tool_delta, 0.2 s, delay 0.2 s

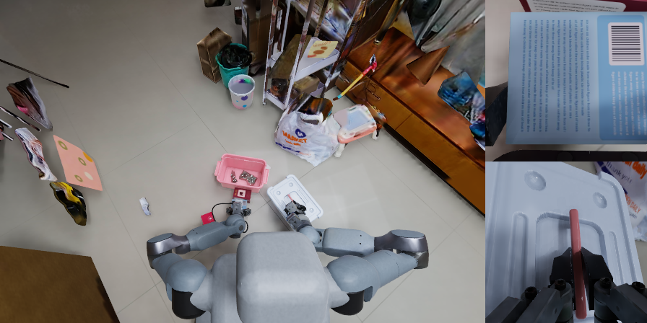R 249 1280 357, -3 68 74, 72 -50 49, 8. L -39 1452 367, 4 87 49, 100 -1 -6, 95. Camera 1492, -1 91 42, 100 1 0

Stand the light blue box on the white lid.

R626487527522523472492 L500497500500500500479
